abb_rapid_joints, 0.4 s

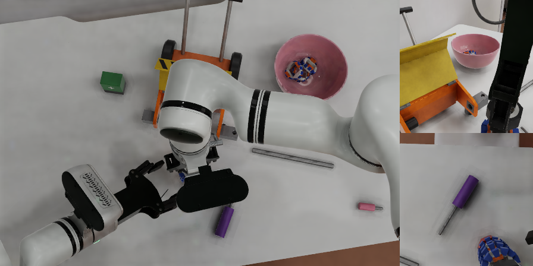R joints 87 105 -141 -61 80 81 -113, 315 -2 142, 0 0 -100, -9 100 0, 42. L joints -20 -77 155 101 -24 -2 -21, 292 47 133, 38 -72 -58, -87 -48 2, 58. Camera 152 9 975, 25 -4 -97, -15 -99 0
T_ROB_R: MoveAbsJ [86.6,104.9,-141.0,-60.8,80.5,80.5,-112.8], vmax, fine, tool0;
T_ROB_R: g_MoveTo 41.9;
T_ROB_L: MoveAbsJ [-20.4,-77.4,155.5,100.9,-24.3,-1.9,-21.2], vmax, fine, tool0;
T_ROB_L: g_MoveTo 58.1;

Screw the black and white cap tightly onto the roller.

T_ROB_R: MoveAbsJ [86.7,105.1,-141.0,-60.5,80.5,80.5,-112.9], vmax, fine, tool0;
T_ROB_R: g_MoveTo 0.0;
T_ROB_L: MoveAbsJ [-19.4,-85.1,162.3,77.2,-20.9,22.3,-19.4], vmax, fine, tool0;
T_ROB_L: g_MoveTo 58.8;
